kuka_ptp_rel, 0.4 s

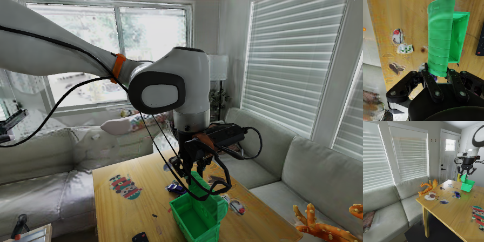R joints -2 0 -13 -115 4 118 -106, 553 -133 137, 7 3 -100, -100 1 -7, 37. Camera 315 -482 480, 46 81 -37, 86 -50 -2

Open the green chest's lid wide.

PTP_REL {A1 -0.14, A2 10.13, A3 -0.01, A4 13.97, A5 -0.08, A6 -13.55, A7 0.24}
GRIP(0.0)
